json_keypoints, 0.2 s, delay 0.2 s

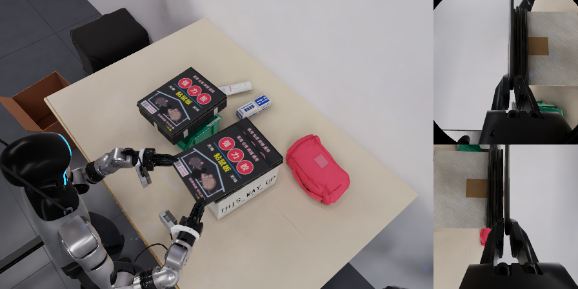R 317 -192 173, 83 56 -1, 1 0 100, 7. L 327 -32 173, 79 -62 -1, 0 1 -100, 7. Camera 90 -581 1151, 32 45 -84, 82 -58 0
{"right": {"points": [218.0, -260.0, 174.1, 317.0, -192.4, 159.6, 317.2, -192.3, 186.6]}, "left": {"points": [232.4, 41.9, 173.5, 326.6, -32.3, 159.2, 326.8, -32.4, 186.2]}}

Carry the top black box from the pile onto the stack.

{"right": {"points": [218.7, -253.0, 191.7, 317.9, -185.6, 180.7, 318.1, -185.5, 200.7]}, "left": {"points": [231.6, 48.3, 191.3, 325.4, -26.4, 180.5, 325.5, -26.6, 200.5]}}
